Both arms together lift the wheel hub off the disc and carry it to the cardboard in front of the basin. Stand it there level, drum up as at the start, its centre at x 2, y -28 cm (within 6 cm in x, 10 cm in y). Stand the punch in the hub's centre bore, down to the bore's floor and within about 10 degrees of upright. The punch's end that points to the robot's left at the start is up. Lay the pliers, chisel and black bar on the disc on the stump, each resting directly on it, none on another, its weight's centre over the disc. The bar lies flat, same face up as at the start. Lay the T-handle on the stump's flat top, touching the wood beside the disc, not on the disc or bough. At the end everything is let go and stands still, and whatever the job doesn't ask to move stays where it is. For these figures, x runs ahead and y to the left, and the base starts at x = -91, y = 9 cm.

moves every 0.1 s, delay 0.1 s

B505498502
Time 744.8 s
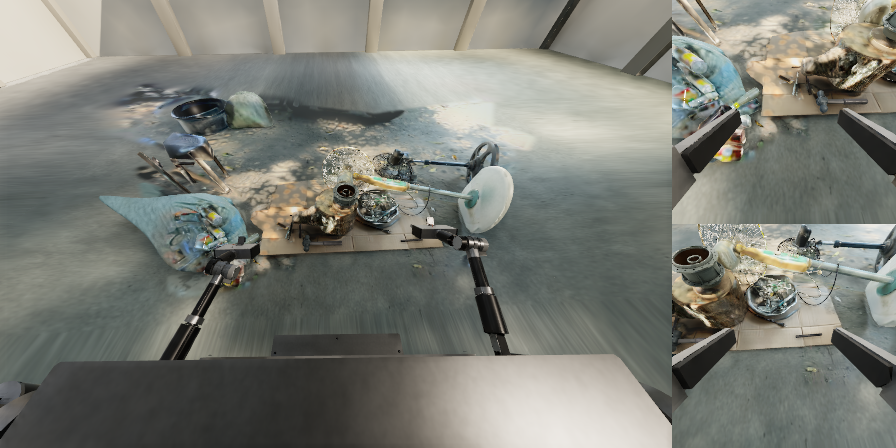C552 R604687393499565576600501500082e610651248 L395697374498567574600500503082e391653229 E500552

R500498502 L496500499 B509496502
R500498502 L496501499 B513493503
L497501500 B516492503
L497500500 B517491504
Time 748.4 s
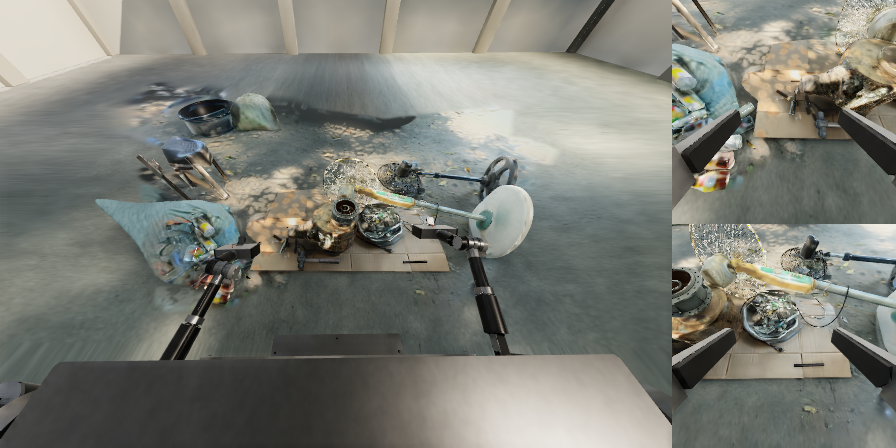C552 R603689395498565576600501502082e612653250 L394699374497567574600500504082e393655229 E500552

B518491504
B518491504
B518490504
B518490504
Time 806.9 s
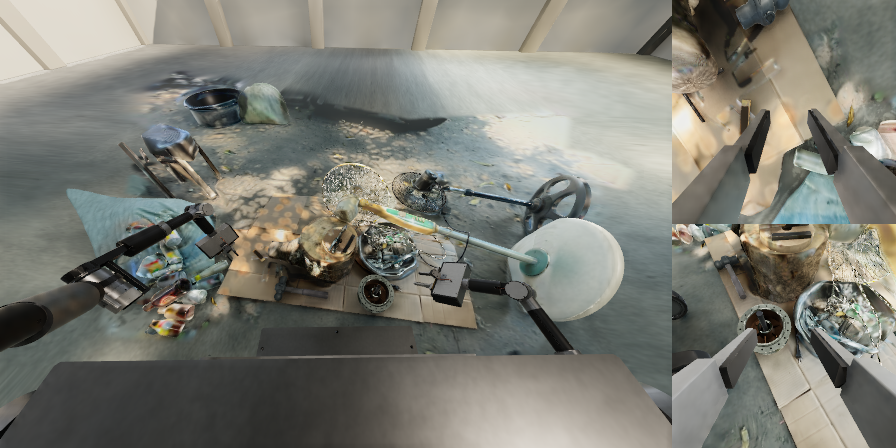C552 R581688325442571541558500582045e647636208 L369714363521596482442498419031e351608295 E500552

B512514484
B513515483
B513515483
B513515483
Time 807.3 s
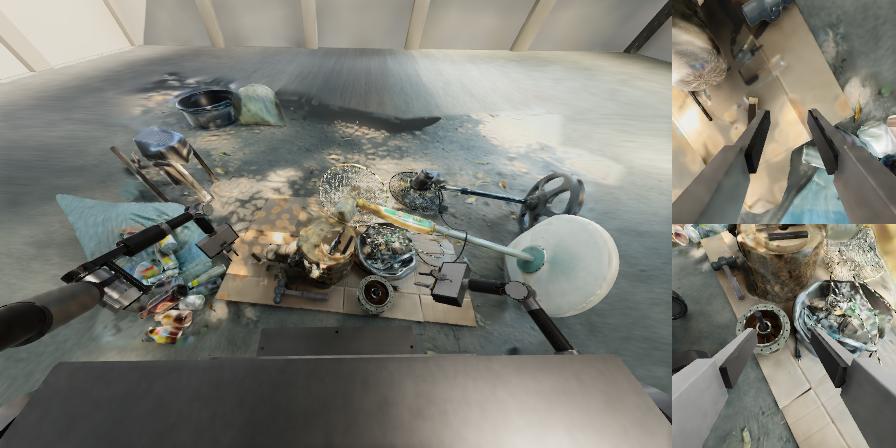C552 R578686325443571541559500581045e643635207 L366713365521596482441498419031e347606297 E500552

B512515483
B512515483
B512515482
B512515483
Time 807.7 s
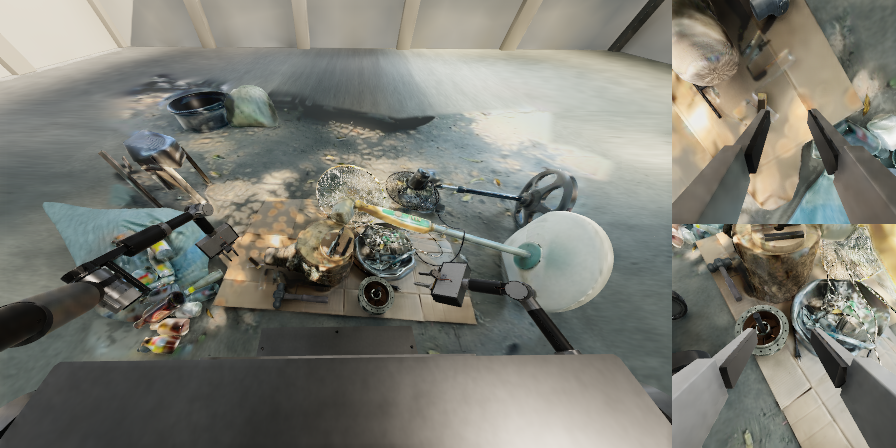C551 R583684326443571541559500581045e648632209 L371710367521596482441498419031e352604298 E500552

B512515483
B513514482
B513514482
B513514482
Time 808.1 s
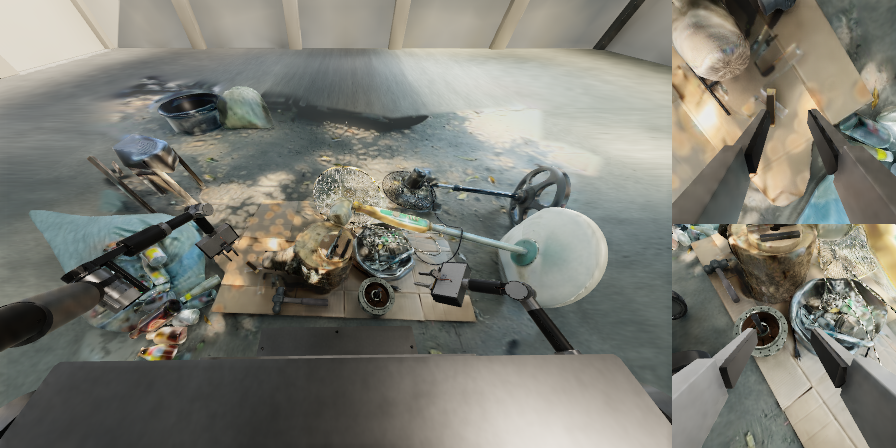C552 R581686325443571541558500581045e647635208 L369713365521596482441498419031e350606296 E500552

B512515483
B512515483
B509512487
B506508492
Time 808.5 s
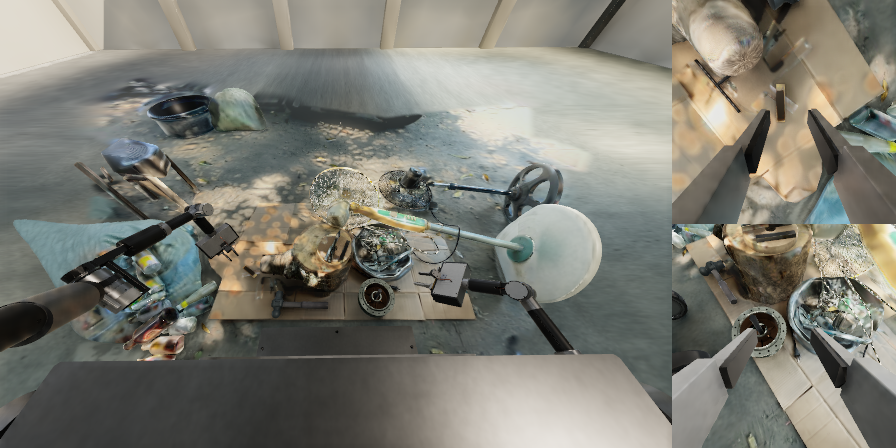C552 R579684326443571541558500582045e645633209 L367711365521596482441498419031e349604296 E500552

B504504496
hold
hold
hold
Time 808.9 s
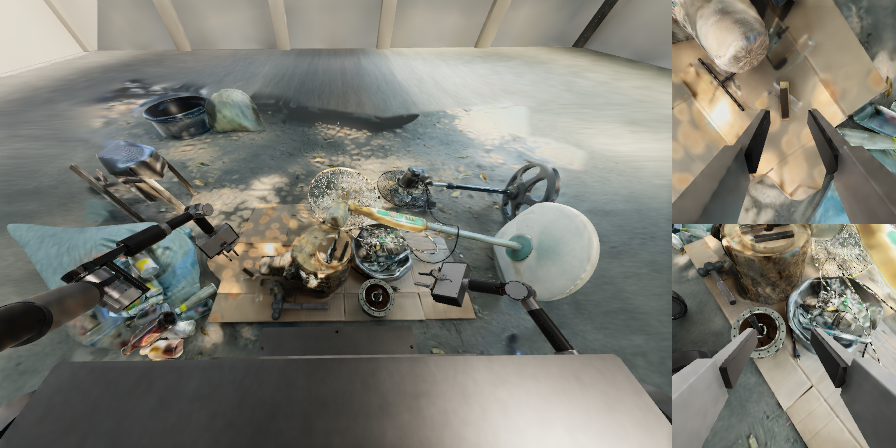C552 R579684326442571541558500582045e645634209 L367711364521596482442498419031e349605295 E500552

R500508500e499507499 L500508500e501507501
R500514500e499514499 L500515500e501514501
R500518500e500518499 L500518500e500518500
R500518500e500518499 L500518500e500518500
R500518500e500518499 L500517501e500518500
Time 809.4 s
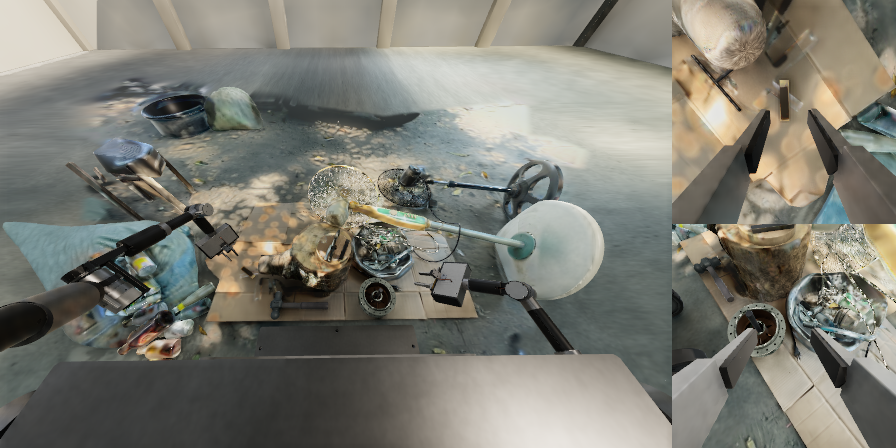C552 R583688328443571541558500582045e649637211 L371715366521596482442498419031e353608297 E500552

R500518500e500518499 L500517500e500518500
R500518500e500518499 L500518500e500518500
R499518500e501518499 L500518500e500518501
R500518500e501518499 L500518500e500518501
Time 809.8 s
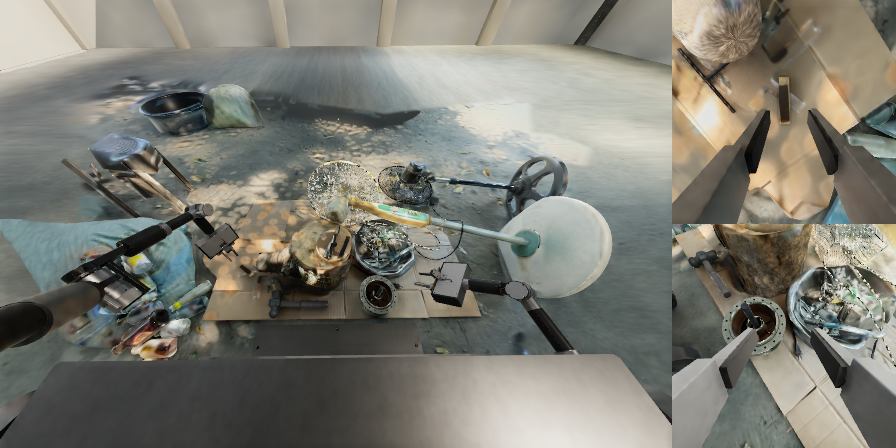C553 R584692322442571540557500582045e651640205 L371718357521596482443497418031e353611289 E500552

R500518500e500518499 L500518501e500518501
R500517500e500518499 L500518500e500518501
R500518500e500518499 L500518500e500518500
R500518500e500518499 L500518500e500518500
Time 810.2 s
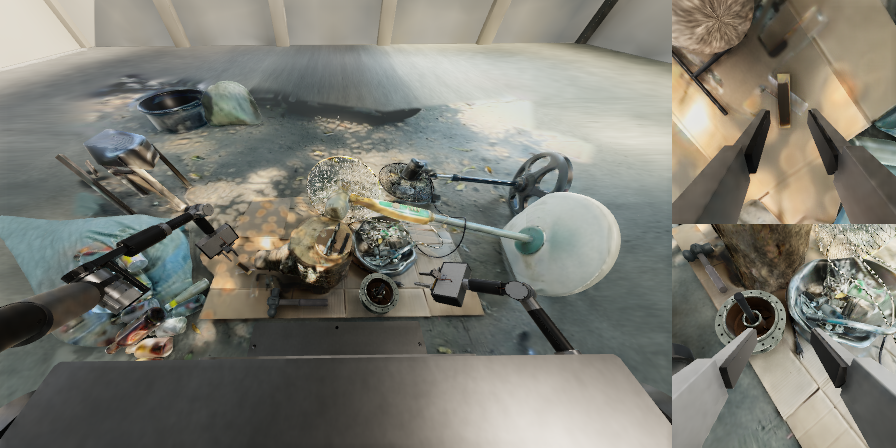C552 R583688328443571541558500582045e648636211 L370714366520596482441497419031e352607298 E500552

R500518500e500518499 L500517500e500518500
R500518500e500518499 L500517500e500518500
R499517500e501518499 L500518501e500518501
R500517500e501518499 L500518501e500518501
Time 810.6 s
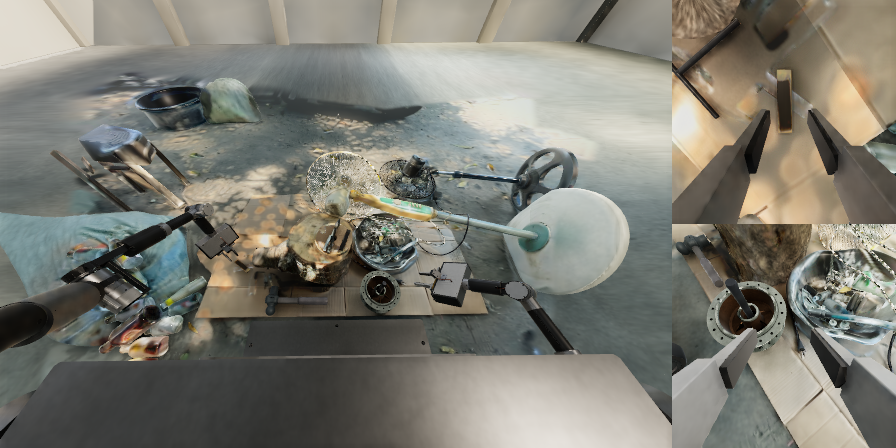C552 R580689326443571541558500582045e646637210 L367715364521596482442497419031e349608296 E500552

R500512500e500512499 L500512500e500512500
R500506500e500506499 L500506500e500506500
R500503500e500503499 L500503500e500503500
R500503500e501504499 L500502500e499503500
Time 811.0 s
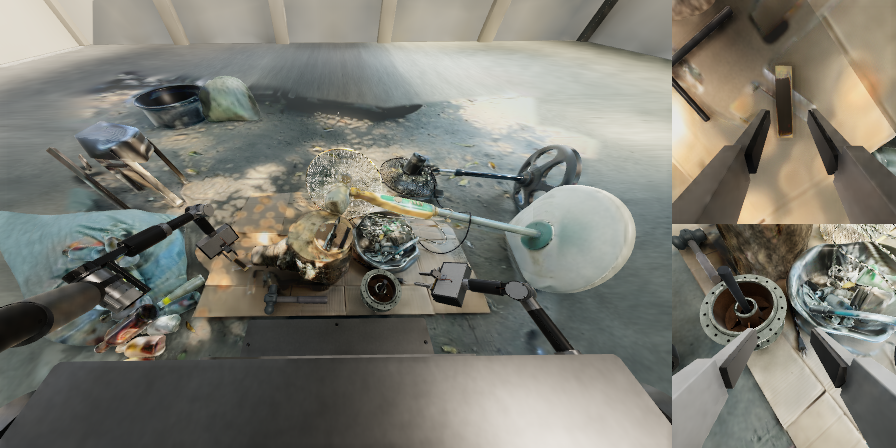C552 R582689323443571541558500581045e647637206 L369716362520596482441497419031e352609294 E500552

R500503500e501505499 L500502500e498504500
R500503500e501505499 L501503500e498504500
R500503500e502506500 L501503500e497505500
R500503500e502507500 L500503500e496505500
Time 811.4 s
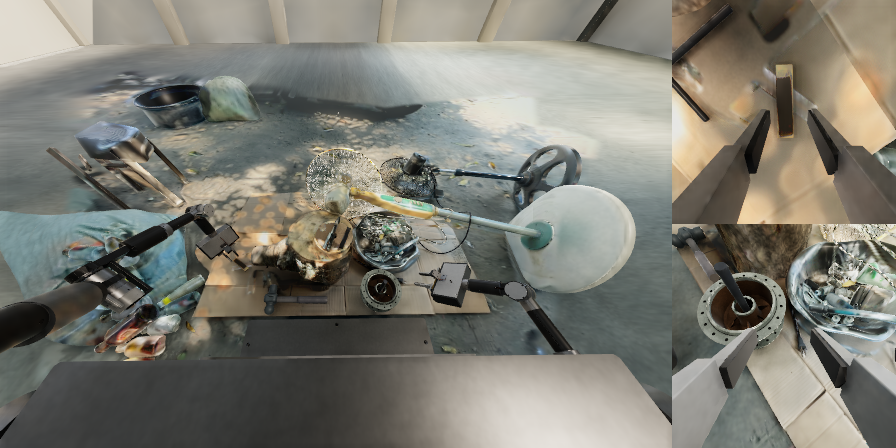C552 R582690324443571541558500581045e647637206 L370716362521596482441498419031e352609294 E500552

R500503500e501505499 L499504500e498504500
R500502500e501503499 L500503500e500503501
R499503500e501504499 L500503500e499504500
R500503500e501505499 L500503500e498504500
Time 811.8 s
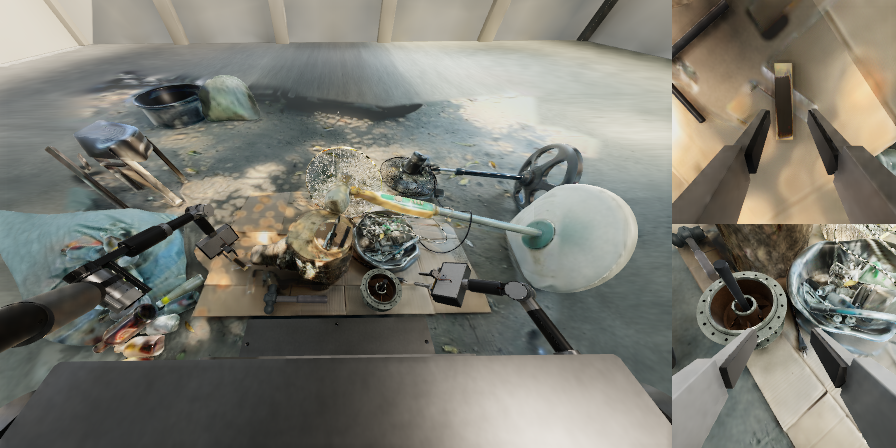C552 R582687326443571541558500581045e647635209 L370713365520596482441497419031e352606296 E500552

R500503500e501506499 L500502501e497504500
R500503500e502506500 L500502501e496504500
R500503500e501505499 L500504501e498504500
R500503500e500503499 L500503500e499503500
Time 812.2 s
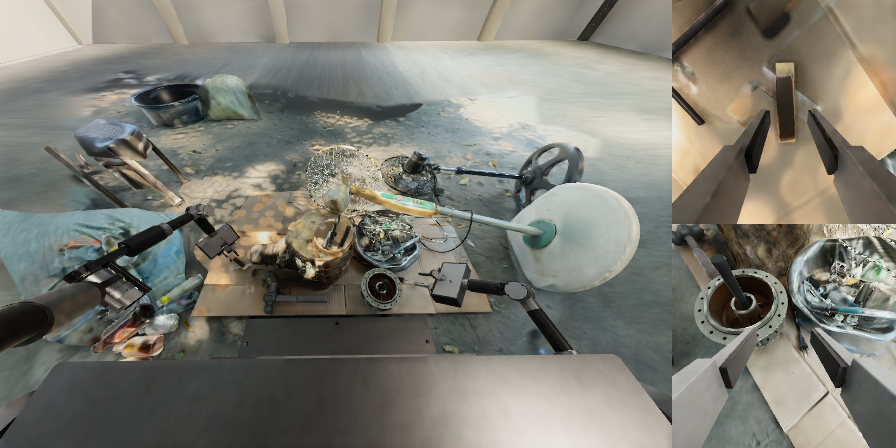C552 R588687325442571540557500582045e655635209 L376713362521596482442497419031e358606294 E500552

R500502500e501503499 Le498503500
Re501503499 Le498502499
Re501503499 Le497502500
Re502503499 Le497502500
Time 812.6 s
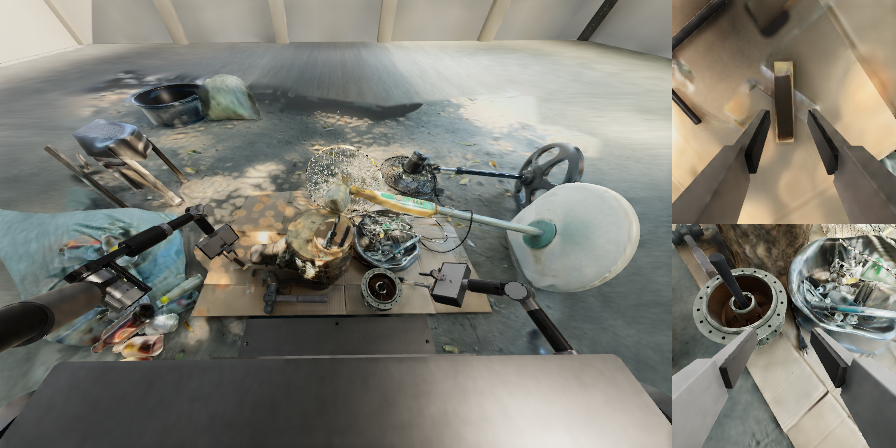C552 R588687326443571540557500582045e655635209 L375713362521596482442497419031e358606294 E500552

Re502502499 Le497502500
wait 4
L502506499501500501511
L504513499502500503511
L504517497502499503500
L505518497503499503500
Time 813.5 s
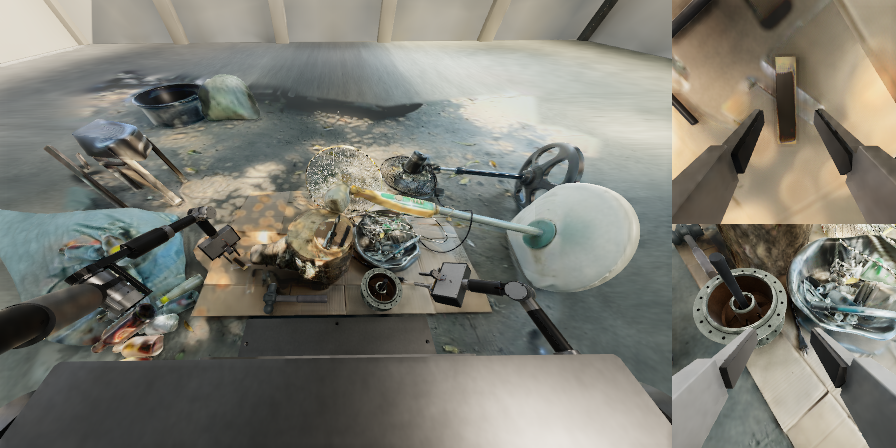C552 R588687326443571540557500582045e655635209 L376716363518597484442498418042e359608293 E500552

L504516497
L504514496
L503512498
L502511499
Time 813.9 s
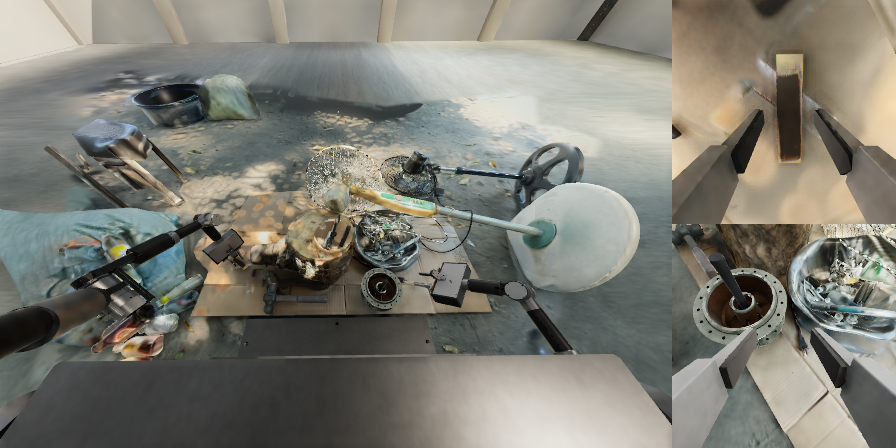C552 R588687326443571540557500582045e655635209 L378723362516598487443498418042e360610292 E500552

L501506499
hold
hold
hold
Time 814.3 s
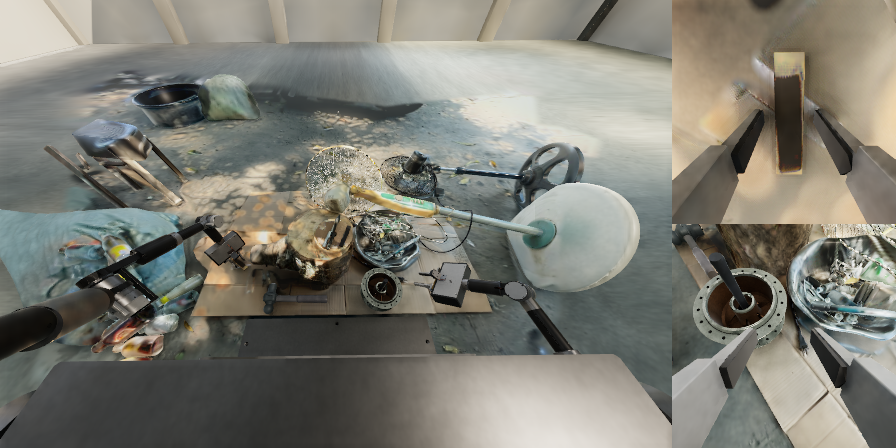C552 R588687326443571540557500582045e655635209 L378725361516598487443498418042e361611292 E500552

hold
L500500500500500500460
L500500500500500500460
L500500500500500500477
L500500500500500500477
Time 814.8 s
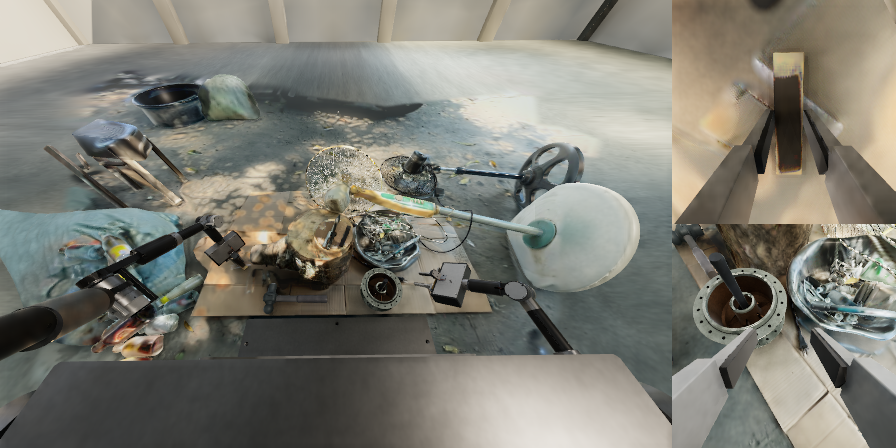C552 R588687326443571540557500582045e655635209 L378725361516598487443498418023e361611292 E500552

L500500500500500500477
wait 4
L500494498
L500488496
L499486493
L500485491
L500489492500497500490
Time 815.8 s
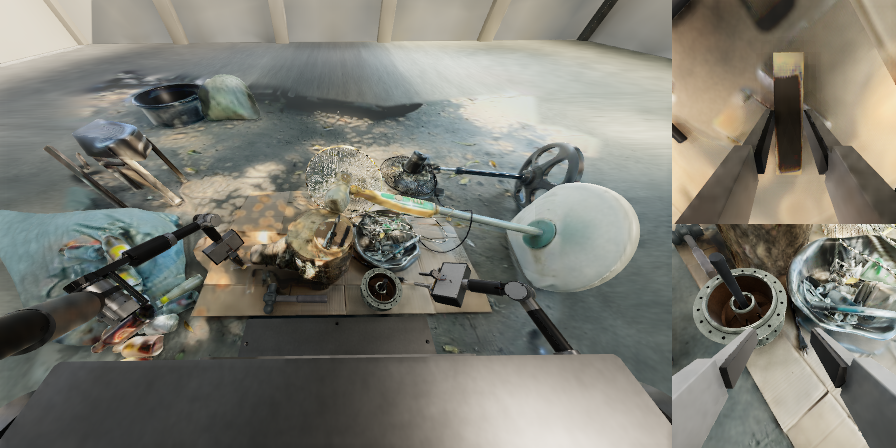C552 R588687326443571540557500582045e655635209 L379720360516598487442499418023e356611289 E500552

L500493494500494500490
L501485487500491500490
L502475480500488500490
L504470476501487500490
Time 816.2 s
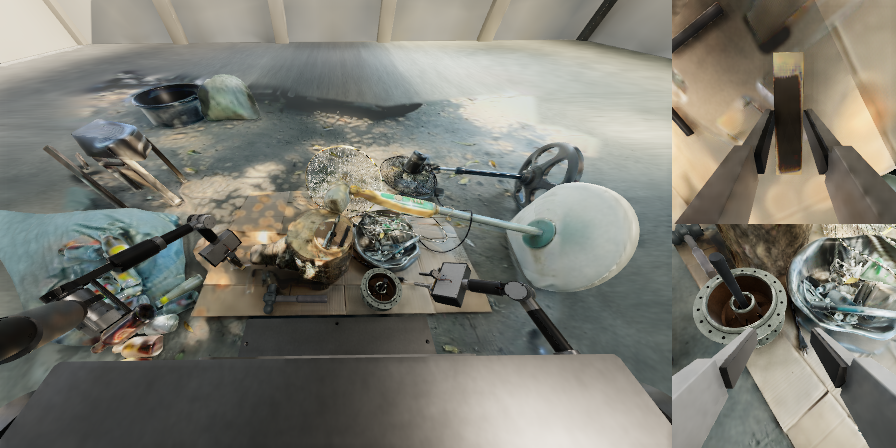C552 R588687326443571540557500582045e655635209 L380713355518598489452498412023e349610282 E500552

L507467475501486500490
L513464478500484500490
L519463483501482500490
L532460491501478500490e493503485
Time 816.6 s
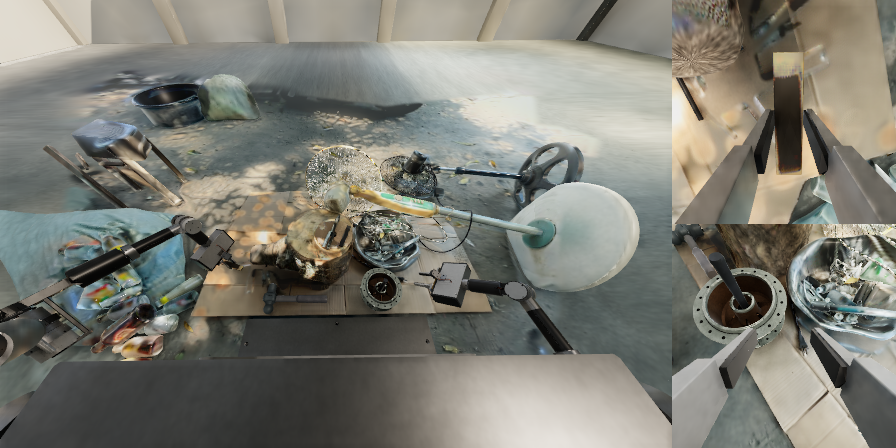C552 R588687326443571540557500582045e655635209 L386699346520598494475499403023e338606271 E500552

L540458497501475500490e502509493
L550460504502476499490
L551463506502478499490
L555466510502478499490
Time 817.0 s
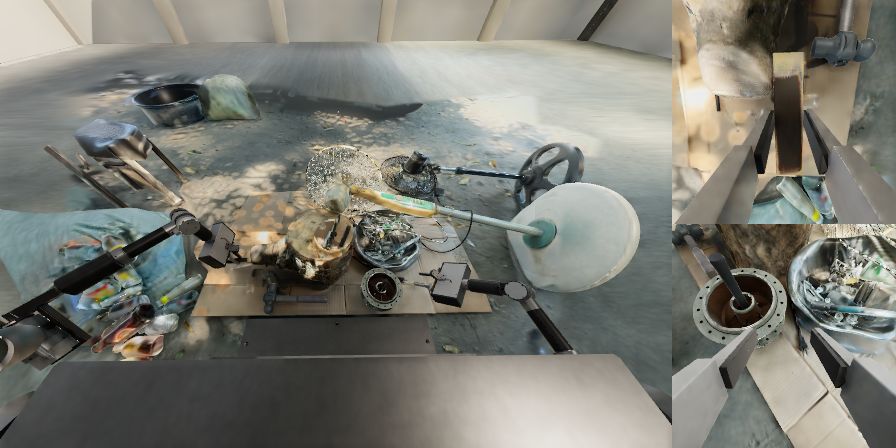C552 R588687326443571540557500582045e655635209 L405680345520598503516500401023e341610271 E500552

L557470513501477499490
L560475516502478499490
L561478519502479499490
L562481520501479499490
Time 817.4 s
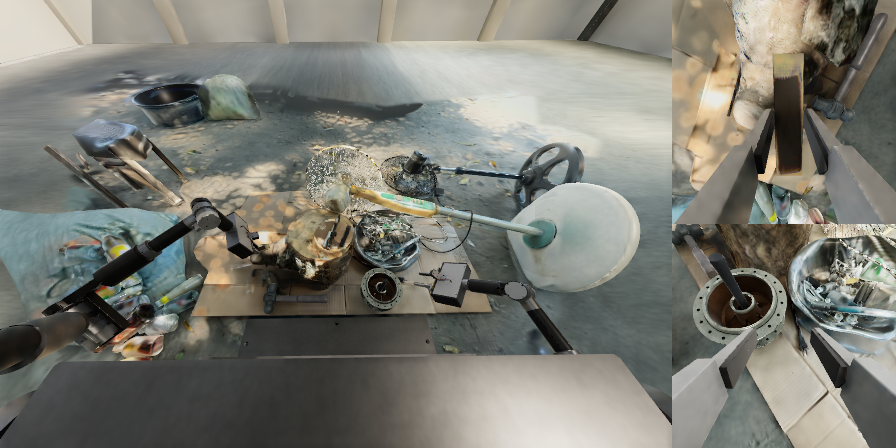C552 R588687326443571540557500582045e655635209 L425670351518598511546502411023e354616279 E500552

L562483522501480499490
L562486522502481499490
L562489522502481499490
L562493523501482499490
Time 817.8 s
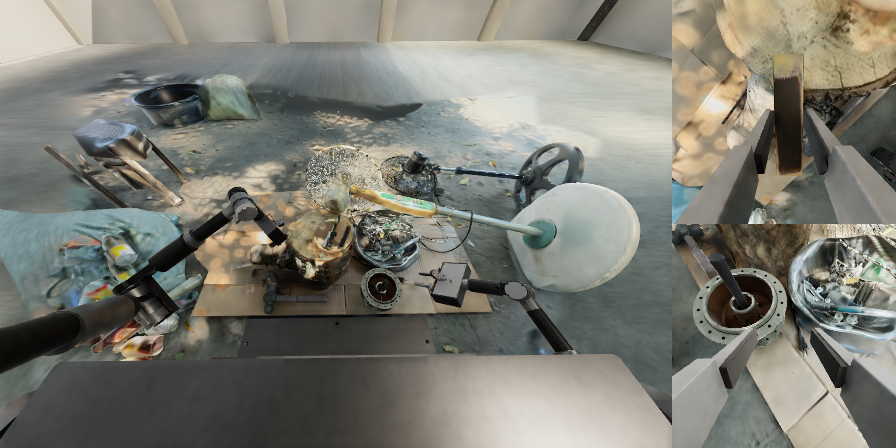C552 R588687326443571540557500582045e655635209 L450664361513598518571503430023e377621292 E500552

L563495524501482499490
L558496522501484500490
L554498521501485500490e563494512
L541498517500488499490e549494507
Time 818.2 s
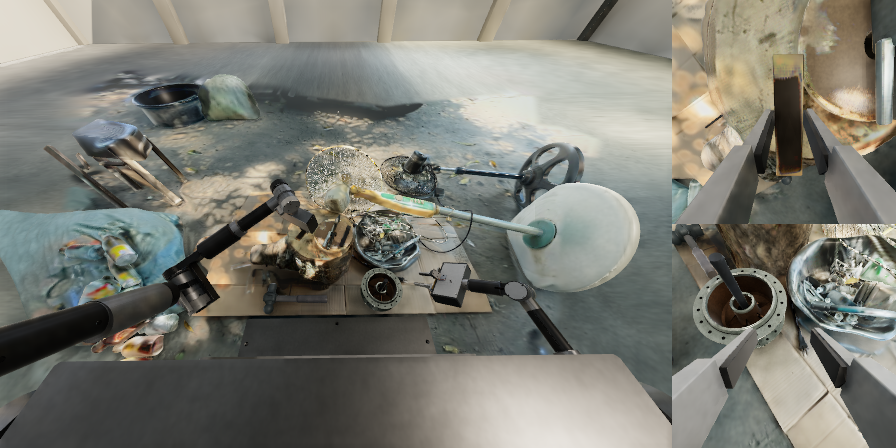C552 R588687326443571540557500582045e654635209 L474663371508597522587504451023e402620301 E500552

L532498511500492499490
L520499508501493500490
L513500504500493500490
L512507504500496500490
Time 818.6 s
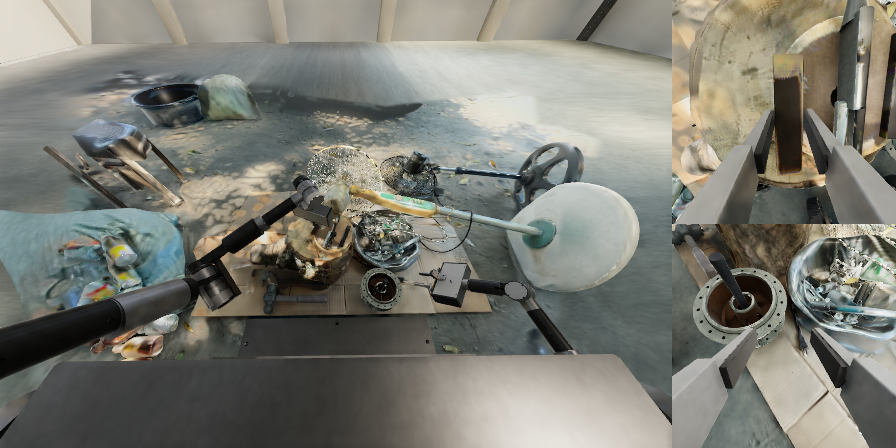C552 R588687326443571540557500582045e654635209 L485663375505597523593504464023e417617303 E500552

L516514506
L510516504
L503515501
L500509500
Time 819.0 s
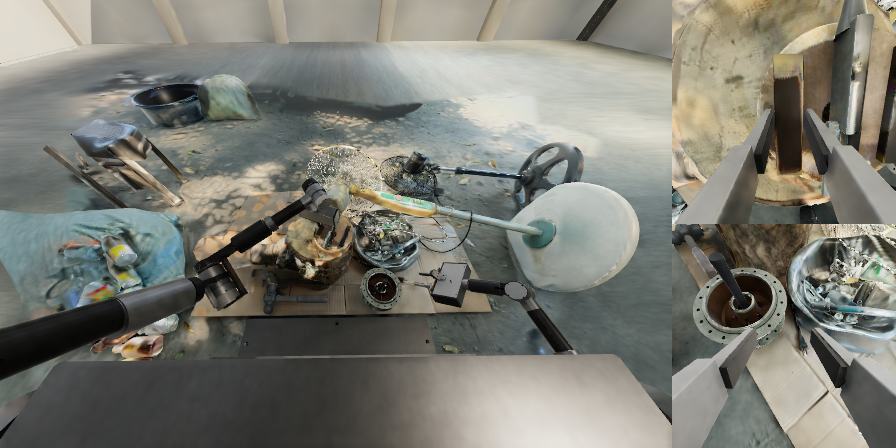C552 R588687326443571540557500582045e654635209 L489668378505597524594504466023e421616303 E500552

L500504499
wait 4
L500502500
L500505500
L500507500
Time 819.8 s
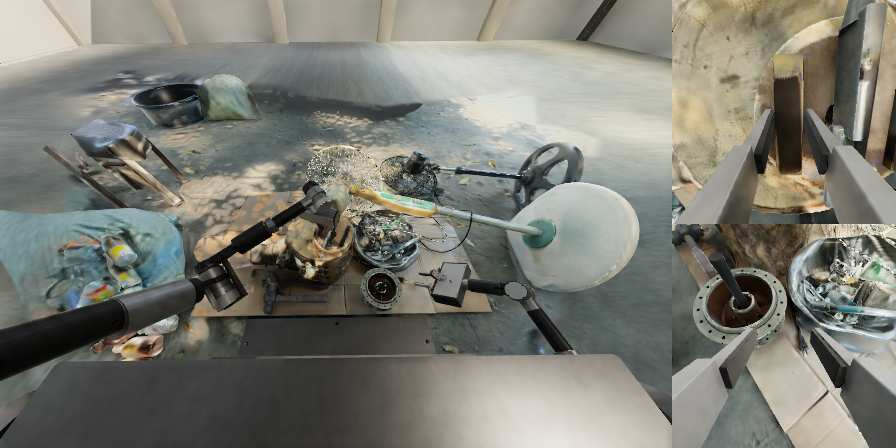C552 R588687326443571540557500582045e654635209 L489669378505597524594504466023e421617303 E500552

L500507500
L499506500
L499506500
L500504500
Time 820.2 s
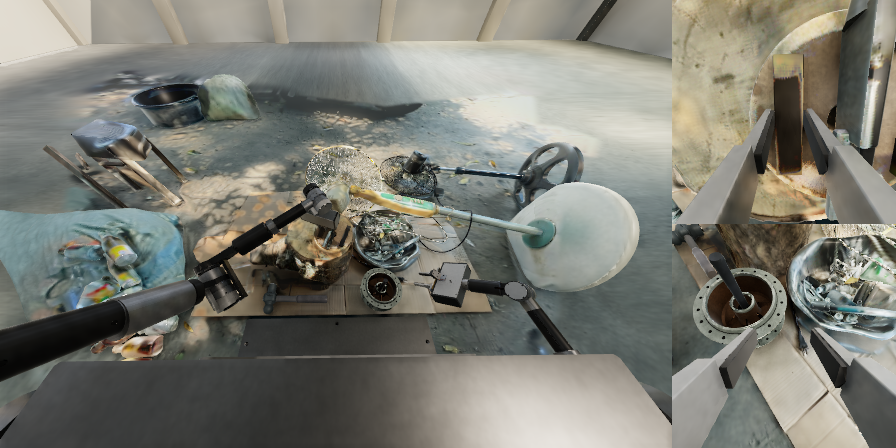C552 R588687326443571540557500582045e654635209 L490671378505597524594504466023e421617302 E500552

L500502499
hold
hold
L500501500500500500514
L500501500500500500513
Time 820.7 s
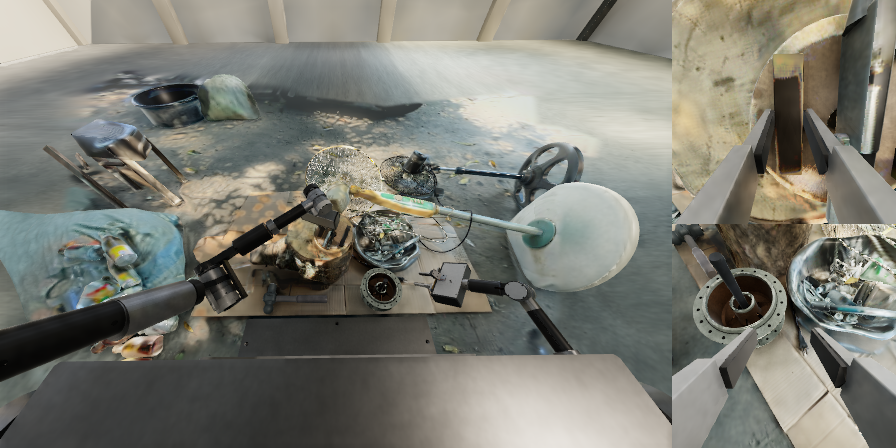C552 R588687326443571540557500582045e654635209 L490671378505597525594504466026e421618302 E500552

L499502499500500500506
hold
hold
hold
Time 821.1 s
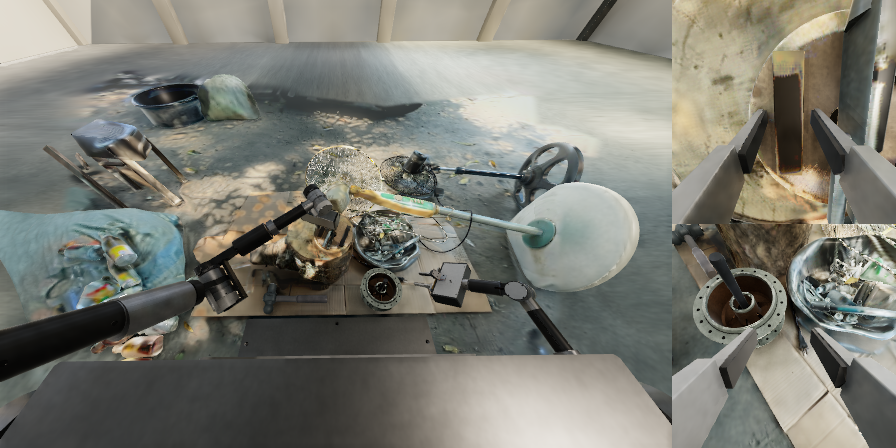C552 R588687326443571540557500582045e654635209 L490672378505597525594504466036e421618302 E500552

hold
L500491499
L499483497
L492476498
L484473499
L476482502500504499500
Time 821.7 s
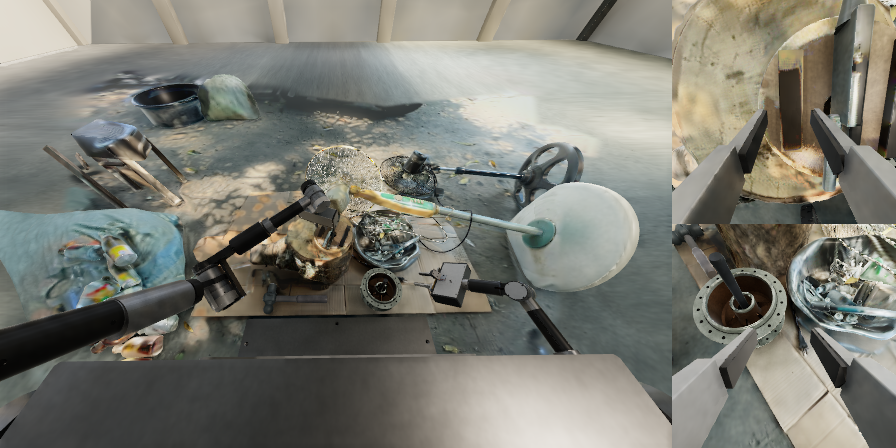C552 R588687326443571540557500582045e654635209 L487665376505597524594504466036e418617302 E500552

L471492503501508499500
L456498505501510499500
L445500507501512498500
L437504509501511498500
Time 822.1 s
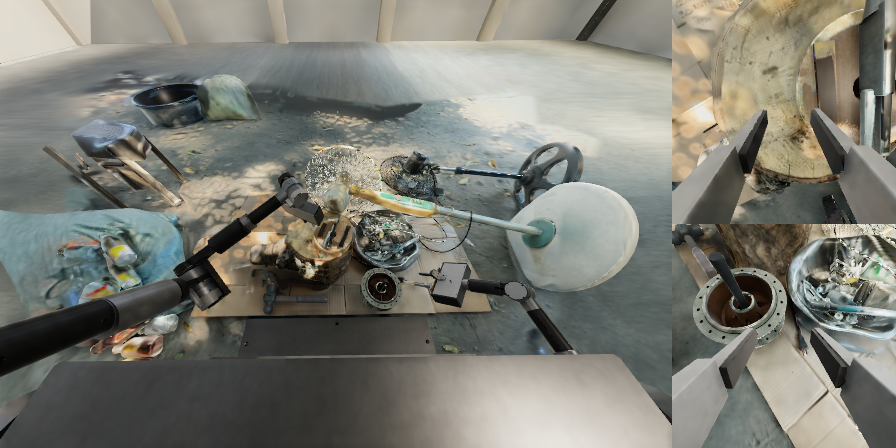C552 R588687326443571540557500582045e654635209 L473661377510597524588502453036e405618302 E500552

L436507509501511499500
L437511508501512499500
L438514508501513499500
L438520508501512499500
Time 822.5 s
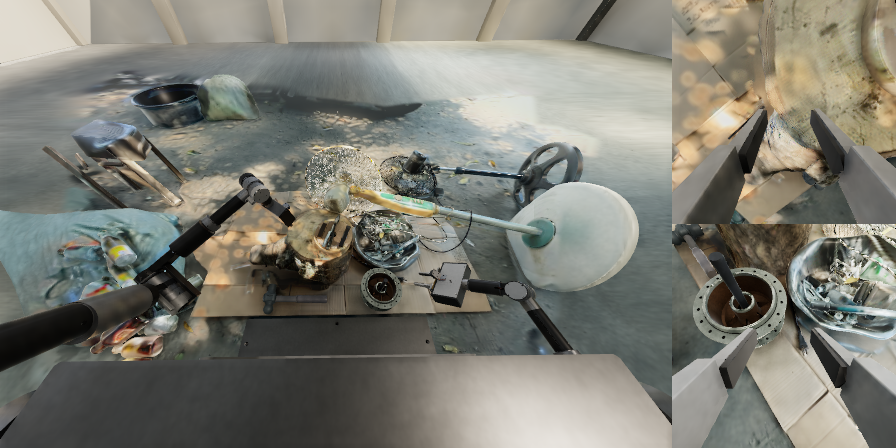C552 R588687326443571540557500582045e655635209 L448665381517596522578501437036e383618297 E500552

L439523508501512499500
L441527507501513498500
L442528507501513498500
L444531506501512499500
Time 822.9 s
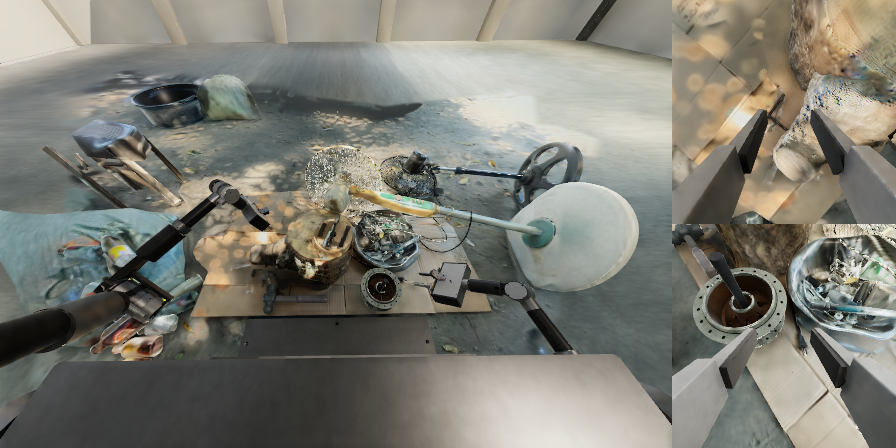C552 R588687326443571540557500582045e655635209 L424674384525595520562500422036e366617290 E500552

L446533506501511499500
L448537504500511499500
L450539503500511499500
L457537502501510499500e501499501
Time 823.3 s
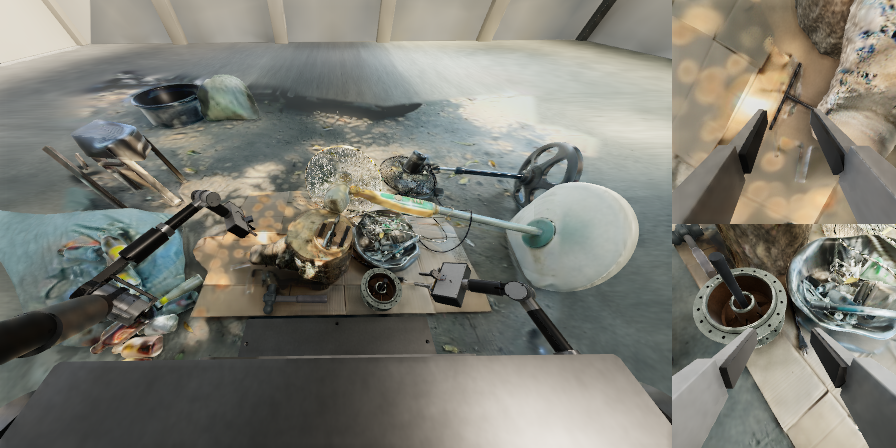C552 R588687326443571540557500582045e655635209 L402690385530594516547500411036e359614287 E500552

L463533502501509499500e505499505
L473525502500506499500
L481517502500504499500
L488513502501504499500
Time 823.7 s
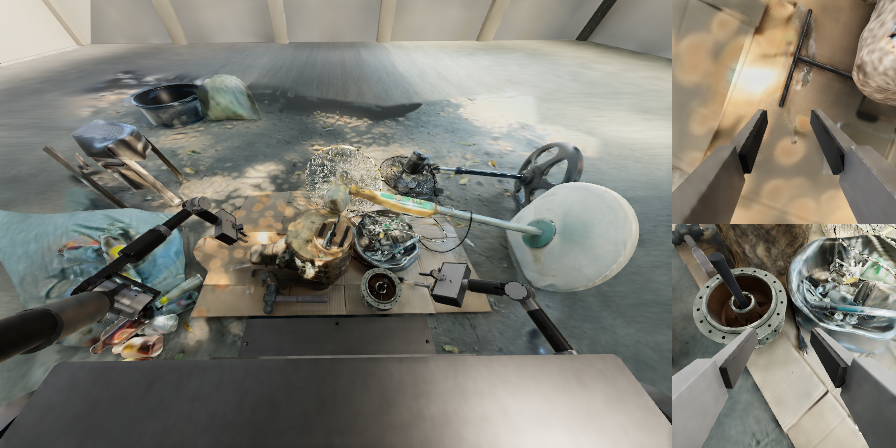C552 R588687326443571540557500582045e655635209 L387703385533593512535500406036e361613289 E500552

L492513502500503499500
L500520503
L508525505
L510521503
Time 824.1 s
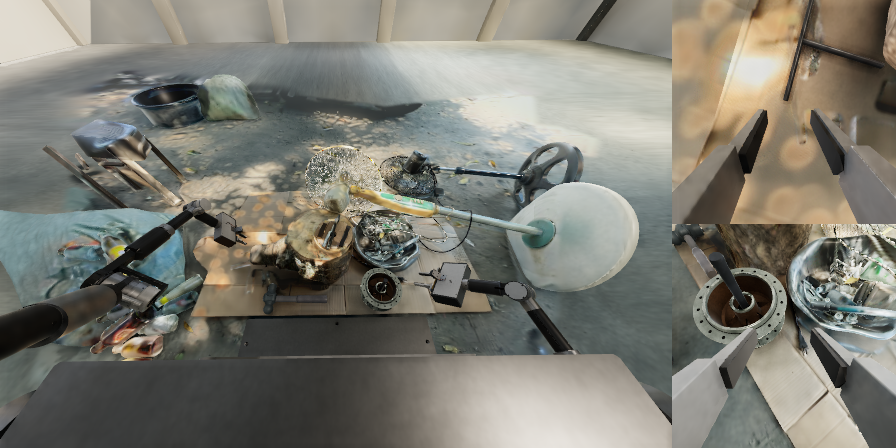C552 R588687326443571540557500582045e654635209 L385710386535593512532500405036e364612293 E500552

L508515503
L504508502
L502501501
hold
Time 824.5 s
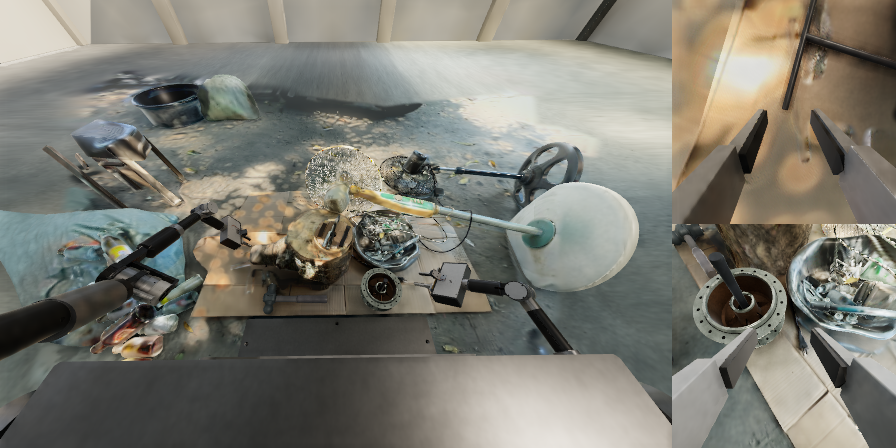C552 R588687326443571540557500582045e654635209 L388715387535593512533500405036e369612296 E500552

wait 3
L504508502501500501494
L507515504501501501494
L509517503
L510515504
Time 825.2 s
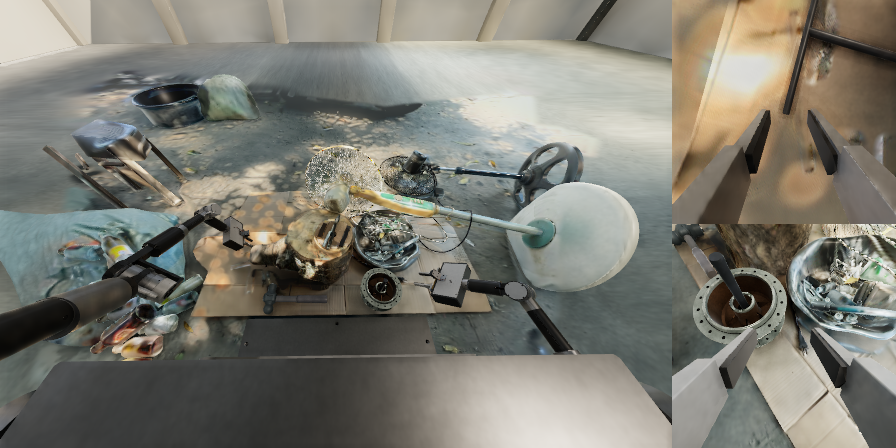C552 R588687326443571540557500582045e654635209 L389720388534593512532501405030e373611299 E500552

L508513503
L507511503
L505505503e514491511
L504499502e502501500
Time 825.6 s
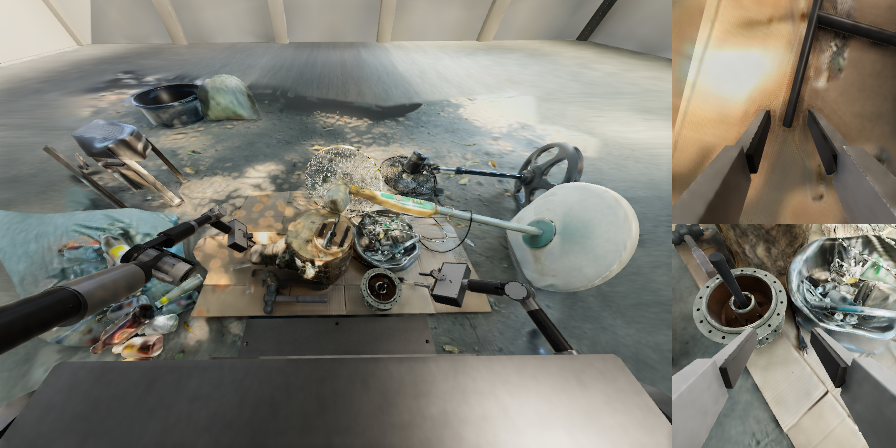C552 R588687326442571540557500582045e654635209 L392725389534593513531502405030e382606306 E500552

hold
L499502499e501498500
Le503495502
hold
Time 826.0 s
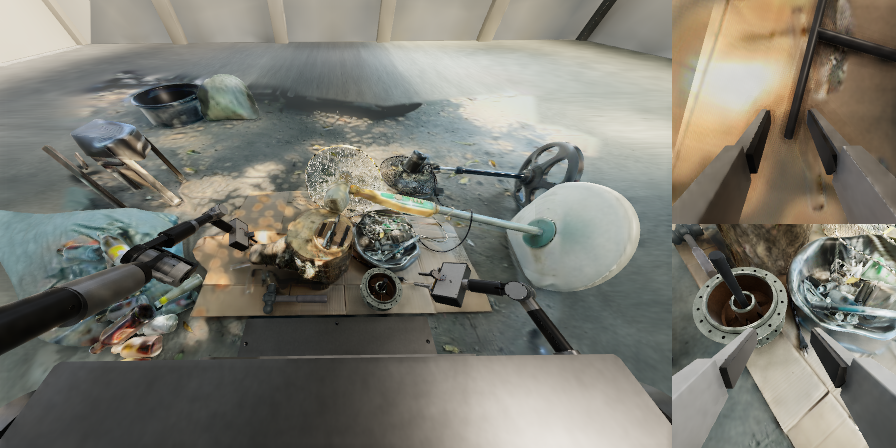C552 R588686326442571540557500582045e654635209 L393724389534593512532501405030e382606306 E500552

hold
hold
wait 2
Le496505496
L500502500e498503498
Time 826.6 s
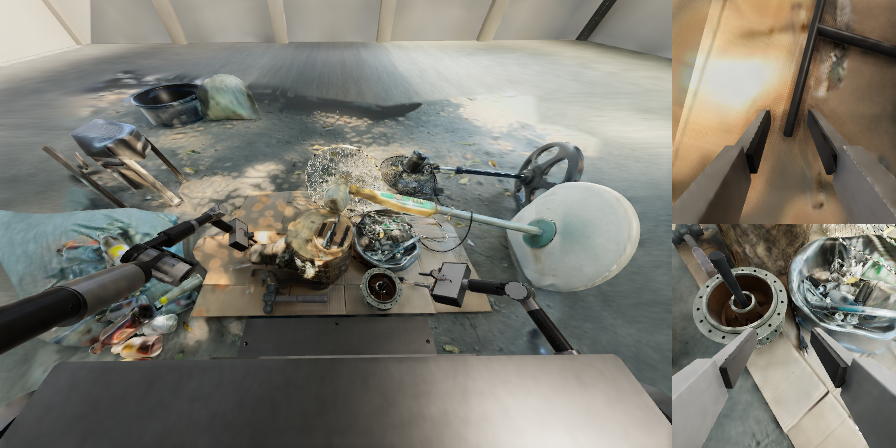C552 R588686325442571540557500582045e655635209 L393724390534593513531501405030e382606306 E500552

L499503500
hold
Le497503496
hold
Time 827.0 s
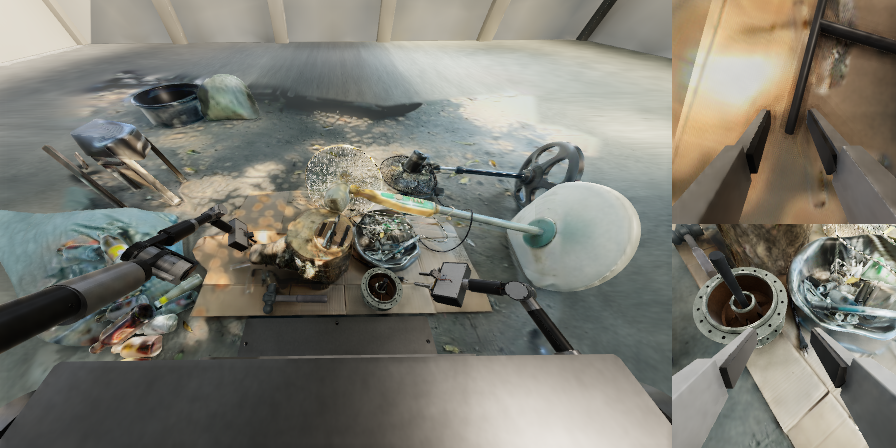C552 R588686325442571540557500582045e655635209 L393723390534593513531502405030e382605307 E500552

L500500500
hold
hold
L501500500500500500470
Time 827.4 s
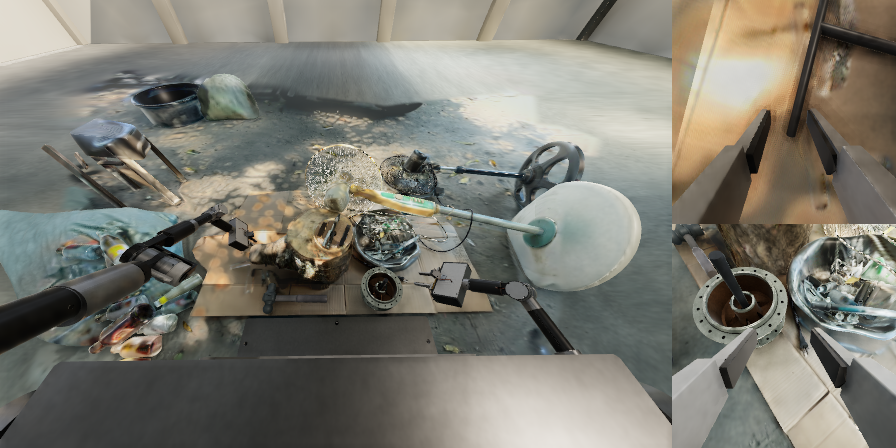C552 R588686325442571540557500582045e655634209 L393723390534593513531502405030e382606306 E500552

L501500500500500500470
L500500500500500500492
L500500500500500500492
L500500500500500500492
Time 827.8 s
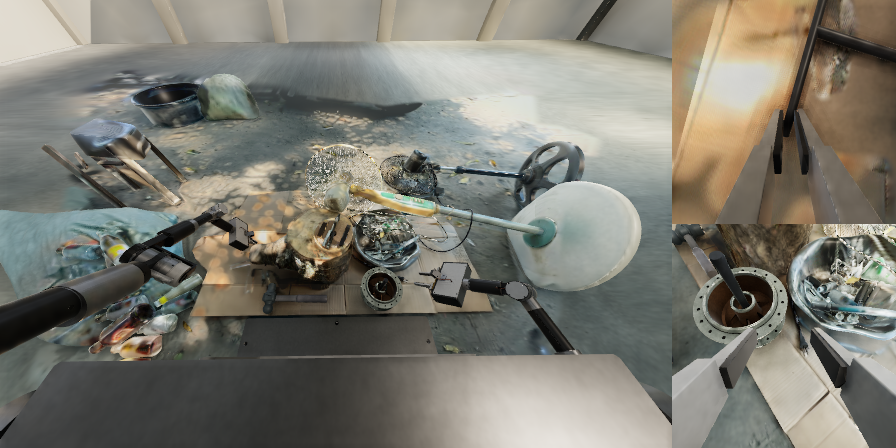C552 R588686325442571540557500582045e655634209 L393723390534593513531501405009e381606306 E500552

hold
hold
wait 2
L499495497
L498489495
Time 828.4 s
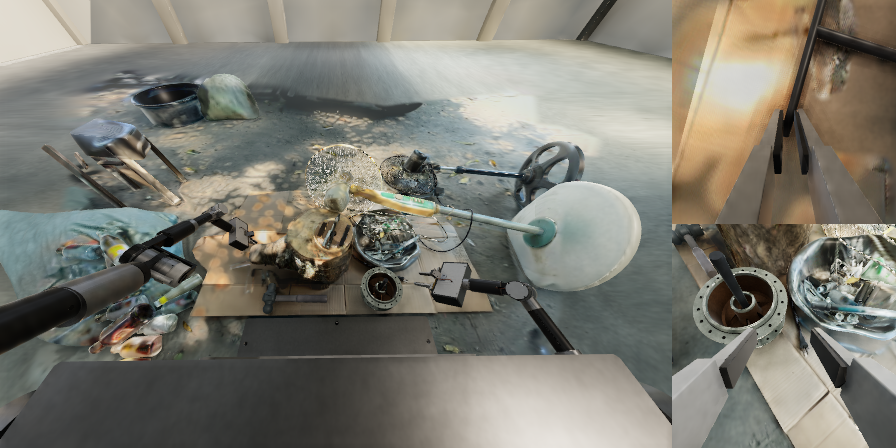C552 R588686325442571540557500582045e655634209 L393722391534593513531501405009e380607305 E500552

L489491491
L484493491500499500492
L473494488
L464495485500498500492
